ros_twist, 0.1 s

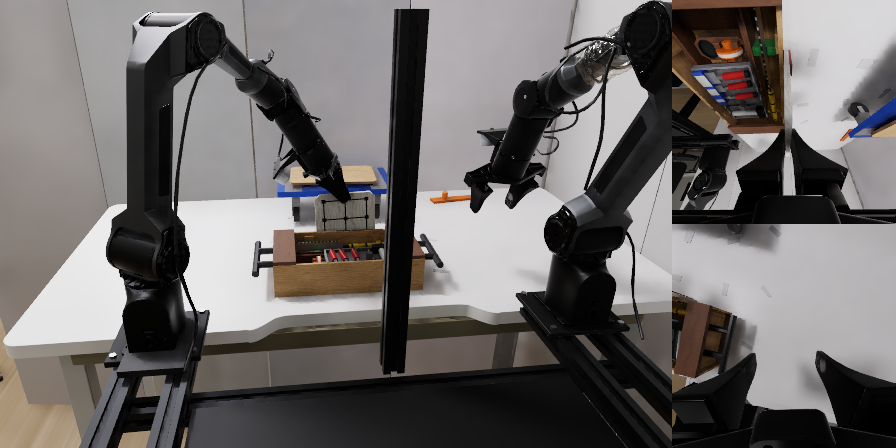R 230 -270 129, 33 9 -94, 26 -97 0, 75. L 283 11 136, 1 -53 -85, 100 -1 2, 6. Camera -617 126 475, 91 -10 -40, -11 -99 0

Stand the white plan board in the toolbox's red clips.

right_twist: {linear: {x: 0.000, y: 0.000, z: 0.000}, angular: {x: 0.00, y: 0.00, z: 0.00}}
right_gripper: {position: 0.076}
left_twist: {linear: {x: -0.012, y: -0.013, z: -0.001}, angular: {x: -0.05, y: 0.05, z: -0.05}}
left_gripper: {position: 0.000}
